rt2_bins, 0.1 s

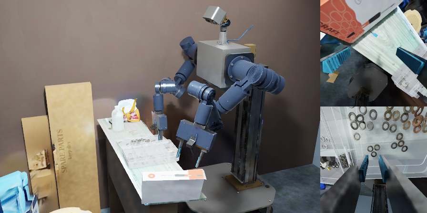R 367 11 31, 0 15 -99, -7 -99 -15, 20. L 390 426 132, 30 -1 -95, 62 -75 20, 92. Camera 952 1616 860, -32 -88 -34, -94 34 0

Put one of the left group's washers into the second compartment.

0 128 128 126 128 128 128 197 128 128 128 128 128 128 1
